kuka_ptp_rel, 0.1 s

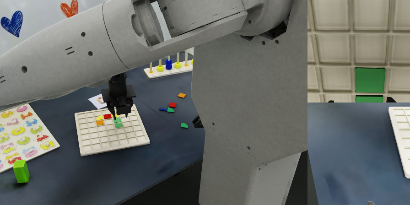R joints 41 -39 26 129 -1 -4 23, 190 -5 118, 38 86 -33, 91 -41 -1, 10. L joints 56 46 -93 -106 -51 -44 63, 436 101 53, 0 -2 -100, 41 91 -2, 35. Camera -370 612 779, 63 -51 -58, -63 -78 0

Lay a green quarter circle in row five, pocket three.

L: PTP_REL {A1 0.07, A2 -0.08, A3 -0.07, A4 -0.07, A5 0.23, A6 0.07, A7 0.19}
L: GRIP(35.8)
